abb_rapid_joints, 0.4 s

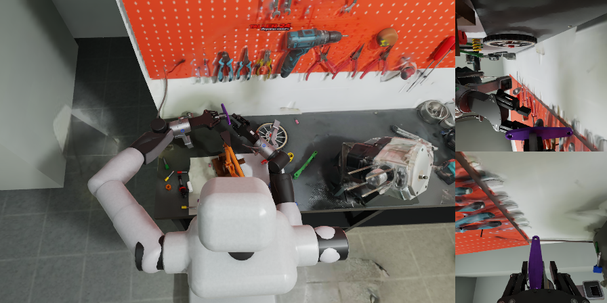R joints 7 -2 0 -91 109 39 -13, 548 -22 188, 72 68 14, -5 24 -97, 34. L joints -73 38 97 -61 94 21 50, 553 27 207, 26 -97 0, 97 26 -1, 12. Camera -117 42 1152, 47 -3 -88, -5 -100 1
T_ROB_R: MoveAbsJ [6.7,-2.4,0.1,-91.3,109.2,39.1,-13.2], vmax, fine, tool0;
T_ROB_R: g_MoveTo 33.7;
T_ROB_L: MoveAbsJ [-72.6,38.1,97.3,-61.4,94.0,21.4,49.7], vmax, fine, tool0;
T_ROB_L: g_MoveTo 11.9;

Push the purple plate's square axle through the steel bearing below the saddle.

T_ROB_R: MoveAbsJ [8.5,2.1,-4.8,-89.9,117.2,34.5,-13.6], vmax, fine, tool0;
T_ROB_R: g_MoveTo 34.6;
T_ROB_L: MoveAbsJ [-72.6,38.0,97.2,-61.2,93.9,21.4,49.7], vmax, fine, tool0;
T_ROB_L: g_MoveTo 0.0;
